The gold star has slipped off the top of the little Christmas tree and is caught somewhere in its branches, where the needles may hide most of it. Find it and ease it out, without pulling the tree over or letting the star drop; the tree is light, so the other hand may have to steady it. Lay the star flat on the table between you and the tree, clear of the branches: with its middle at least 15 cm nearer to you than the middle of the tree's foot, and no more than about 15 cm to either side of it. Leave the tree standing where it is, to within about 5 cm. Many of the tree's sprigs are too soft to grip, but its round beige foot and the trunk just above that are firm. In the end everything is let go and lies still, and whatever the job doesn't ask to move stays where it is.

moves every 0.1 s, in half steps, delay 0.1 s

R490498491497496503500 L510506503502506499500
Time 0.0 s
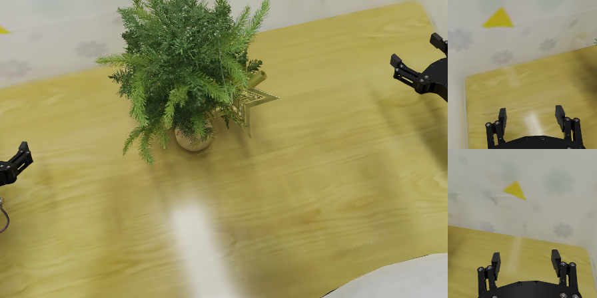C569 R578674360454525585588497548071e596671226 L419678322501557582600499500071e460673209

R480498482493494508500 L520512504507512496500
R462494466485488515489 L538526505515522492500
R447492451479482521489 L552538507520532489500
R429488436475476528482e517492484 L566552509523542486494e488496478
R420488425470472533488e517492484 L576558512525548484494e471494485
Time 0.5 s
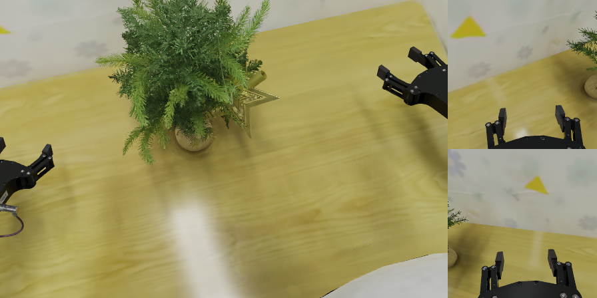C569 R569673352442528576581515556060e597671224 L429683324522544587597494478070e461673208

R413490419468470532482 L579564508525550484493
R413488421468470532487 L582560513528550483500
R424490430473474530485 L581558515530550484495e448488551
R436490442478478525491 L580556517530550484500e438480576
R455494460484486518492 L568554511522544488500
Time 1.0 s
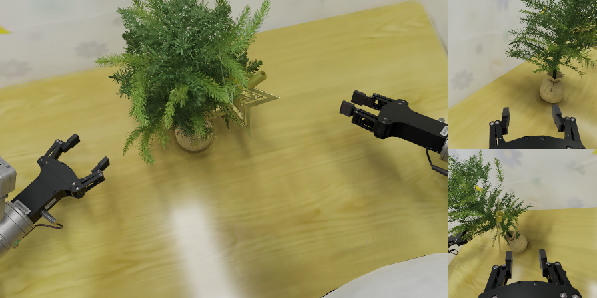C569 R548670334418525551556552564035e598670222 L451696327565514575576494435061e452671214

R469494472490490512495e514496496 L558542515520538489500
R485496485494494505500e520494497 L539532509512528495500
R497504495 L522536502506520502500e429436579
L511524499501512502500
L503516497498506506500
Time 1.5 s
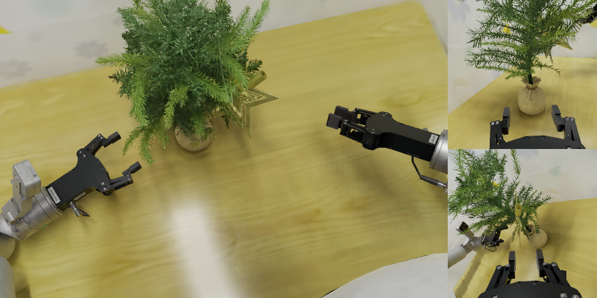C569 R543669329413523544548560564029e599669221 L463703330582498558558499418060e435660233

L499506498
hold
hold
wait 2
R496500501 L509502505
R493502504501498502500 L519504512
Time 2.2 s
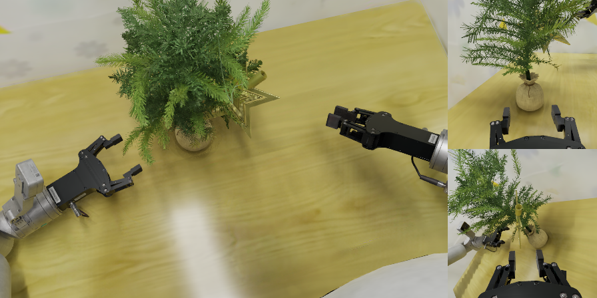C569 R543669329413523544548560564029e599669222 L463705329583500556556500417060e434658236

R486504506501496504500 L545504525
R481508509499496504500 L560506538
R478506510499494504500 L576506547
R480508513501494504500e513500520 L581506551
R480508513501494504500e515500521 L578504548501502498493
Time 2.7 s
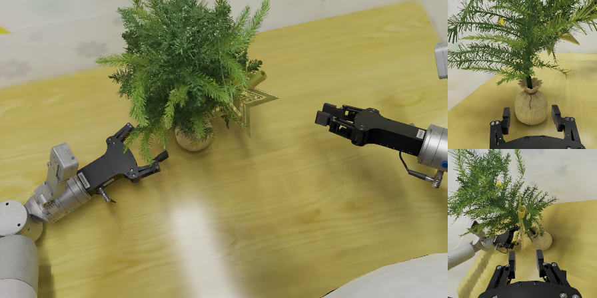C569 R538670331411520541544561566029e599670225 L476707338583500556556500417060e439659241

R480512511499494504500 L571504543501502498493
R478508510501496504500 L554500536500500500490
R478506510501496504500 L544498529500500500494e523492528
R483506508 L526498518500500500494
R488504507499496502500 L521498512
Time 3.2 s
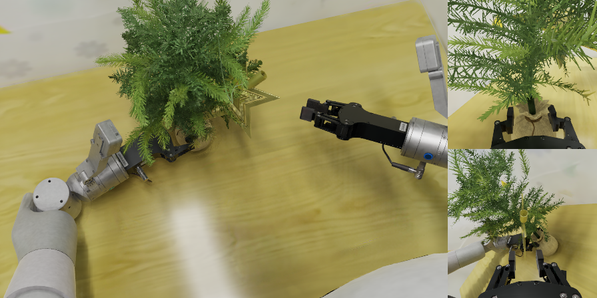C569 R533672333409516537539562568029e600671229 L490708346583500556556500417049e448658250

R494504505 L508500507500500500460
L505500504500500500460
L501498502500500500465
L498500499500500500480
L498500499500500500480
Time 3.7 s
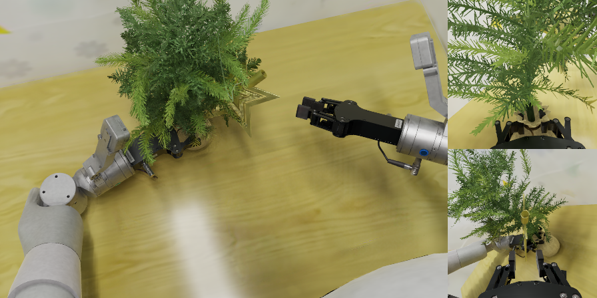C569 R532672334408516536537563568029e600671231 L492708348583500556556500417021e450658252

L498500499500500500480
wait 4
R491500504
R484502506
R469506514
R459508519
R453504520498500501500
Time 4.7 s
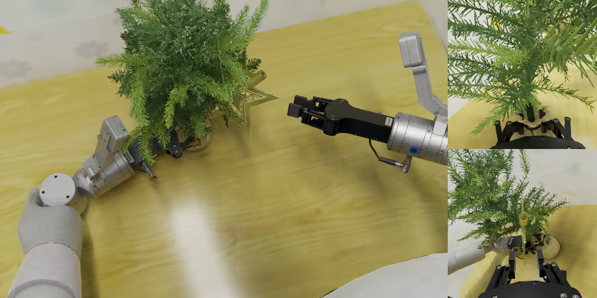C569 R528674336408516536538563568029e598672233 L492708347583500556556500417021e450658252

R455504518
R460504516
R463504514e493502519
R472502511e500500515
R484502506
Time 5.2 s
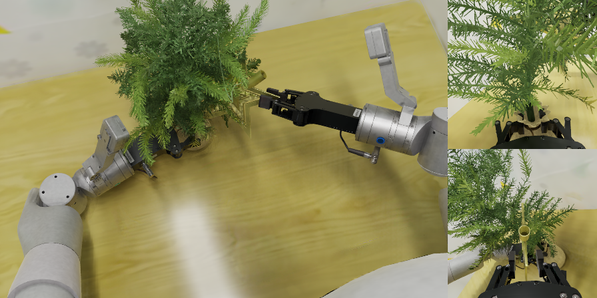C569 R518675340408516536537564568029e593673238 L492708347583500556556500417021e449658252

R493500504500500500472
R497498503500500500472
R498500501500500500483
hold
hold
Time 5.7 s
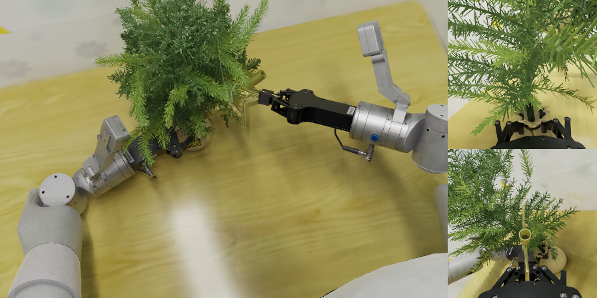C569 R516675340408516535537563568004e593673239 L492708347583500556556500417021e449658252

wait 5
R504498499
R509496498
R520490495
R527486493
R536484492
R538482490
R547480489
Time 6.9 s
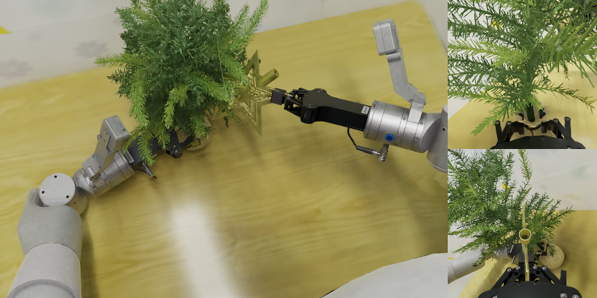C569 R522672339408516535537564568004e596672238 L491708347583500556556500417021e449658252

R551478488e543488489
R561476484e548484485
R566480482
R563492468488498497497
R558508458480498496497
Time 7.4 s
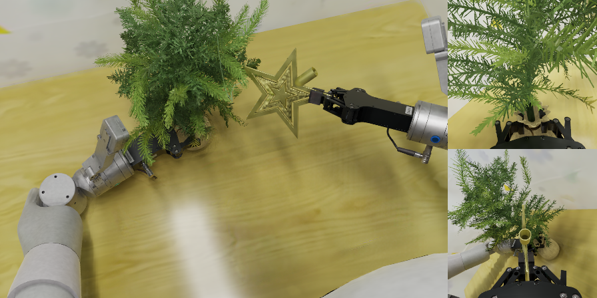C569 R536667336408517535537565567004e605670234 L491708347583500556556500417021e449658252

R537534444469498493497
R518556430457498492497e524484459
R493572425450498492497e527482464
R477586422447496489497
R455588431445494490497
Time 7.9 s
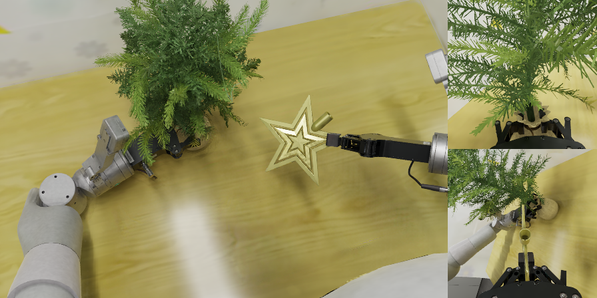C569 R541679321409532525540582541004e611666227 L491708347583500556556500417021e449658252

R447590439445494488497e544480527
R444586455453494489497e512498537
R446580470461494491497
R453560489472498496497
R461546497480498498497e502502542
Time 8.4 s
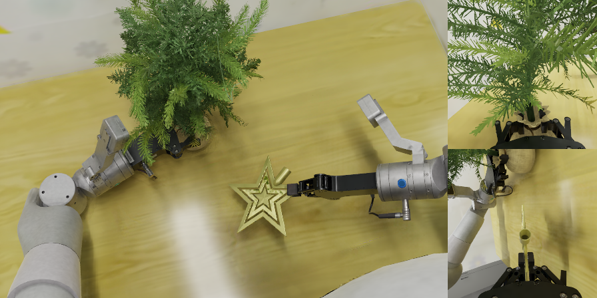C569 R528701309412547505547588505004e616664232 L491708347583500556556500417021e449658252

R479530500489500501497e525488536
R499524502
R502510501
Re510494509
Re510494507
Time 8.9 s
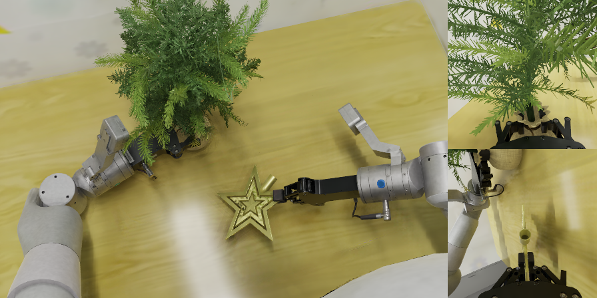C569 R524707309412547501547588499004e617664238 L491708347583500556556500417021e449658252

hold
hold
hold
R500504500 L500500500500500500514
R502512501 L502500501500500500505
R502520501e523484521 L501500498500500500517
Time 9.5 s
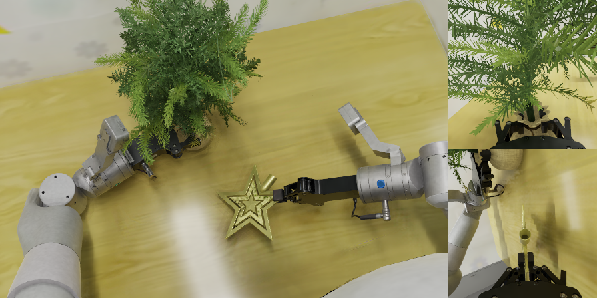C569 R524707309412547502547588499004e619663239 L491708348583500556556500417024e449658252

R498520499e531480530 L501500496500502500512
R504518499501498496514 L499502496498502499523
R504512501501498498511 L500498500501500498516
R502510501500498500526e519484520 L497496497501500498511
R502512501500500500518e522482523 L493496494
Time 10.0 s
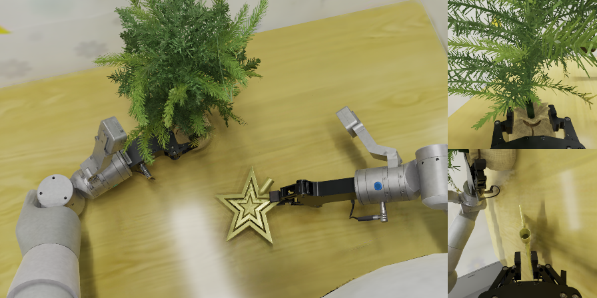C569 R523711309411547501547589499017e623661242 L491708347583500556556500417051e449658252

R504514501501500498529 L481498488
R502514499501500498520 L474500482
R509508498501500498513 L462498472
R515504500e523480515 L454496466
R532500499e535468514 L445496461500500500506
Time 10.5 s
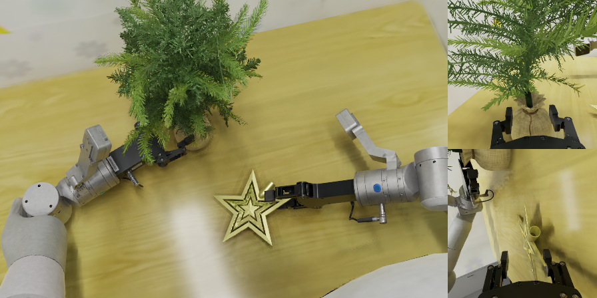C569 R524713309412547501547588500049e626658245 L484708343583500556556500417053e444659247

R548500499 L443494460500500500506
R552482499 L438494457500500500506
R553466497 L436492456
R543450496 L444494463
R533442495e546440507 L455494468
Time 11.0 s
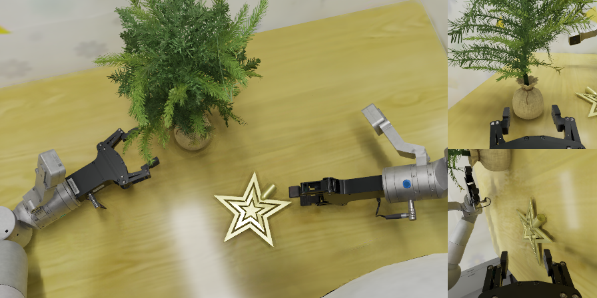C569 R535707310412547502547588499050e634649246 L469706332583500556556500417060e435658238

R520452495e538446513 L471496477e475488485
R516470494 L480498484e479488492
R507486496 L493502490
R505498497
hold
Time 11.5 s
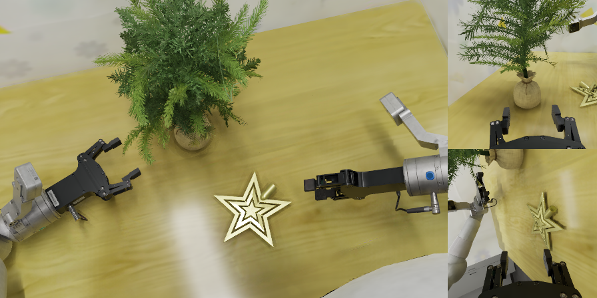C569 R539698309412547501547588500050e641640247 L462706328583500556556500417061e431656235

hold
hold
hold
hold
hold
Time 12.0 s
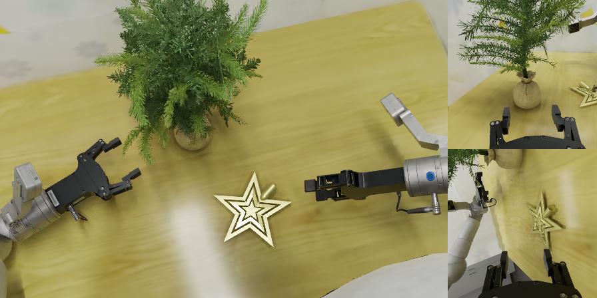C569 R539698309412547501547588500050e641640247 L462705328583500556556500417061e431656235

hold
hold
hold
hold
hold
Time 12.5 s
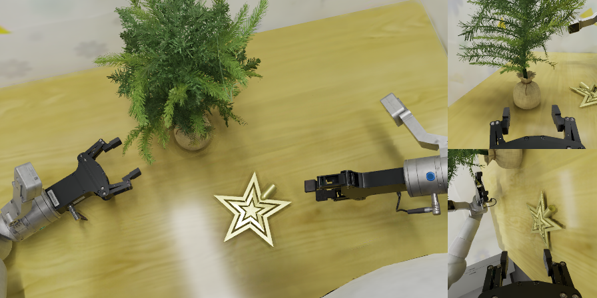C569 R539698309412547501547588500050e641640247 L462705328583500556556500417061e431656235

hold
hold
hold
hold
hold
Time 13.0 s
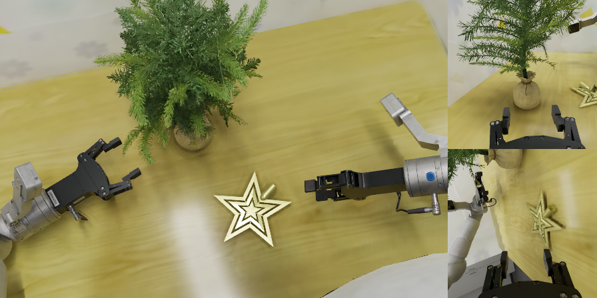C569 R539698309412547501547588500050e641640247 L462705328583500556556500417061e431656235

done
